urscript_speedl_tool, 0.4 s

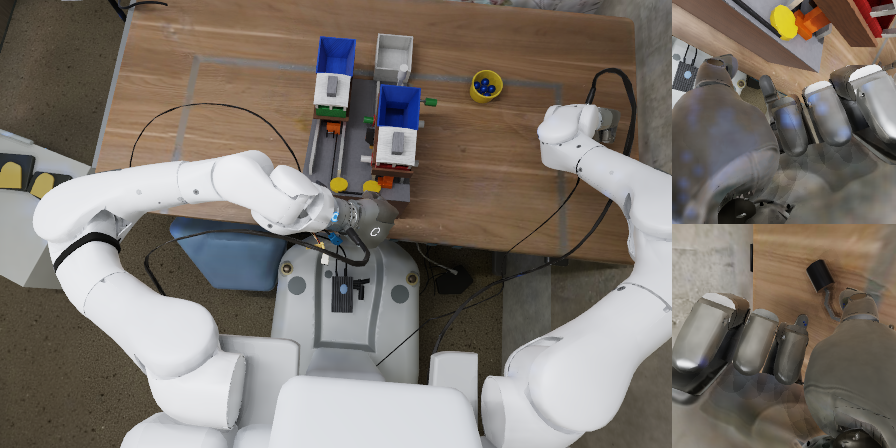R 630 988 397, 40 79 -46, -79 4 -61, 41, tips -65 -135 237, -61 -187 238, -29 -143 139, -8 -144 134, 11 -149 126. L 43 820 182, -8 82 57, 98 17 -11, 28, tips -64 148 220, -63 186 222, -33 153 124, -12 156 120, 8 161 112. Camera 1037, 0 98 20, 100 0 0

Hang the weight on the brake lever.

speedl(in_tool([0.014, -0.004, 0.025, 0.13, 0.08, -0.03]), a=5) # right
rq_move(137) # right
set_thumb([0.000, 0.000, 0.000]) # right
set_index([0.000, 0.000, 0.000]) # right
set_middle([0.000, 0.000, 0.000]) # right
set_ring([0.000, 0.000, 0.000]) # right
set_little([0.000, 0.000, 0.000]) # right
speedl(in_tool([0.000, 0.000, 0.000, 0.00, 0.00, 0.00]), a=5) # left
rq_move(174) # left
set_thumb([0.000, 0.000, 0.000]) # left
set_index([0.000, 0.000, 0.000]) # left
set_middle([0.000, 0.000, 0.000]) # left
set_ring([0.000, 0.000, 0.000]) # left
set_little([0.000, 0.000, 0.000]) # left
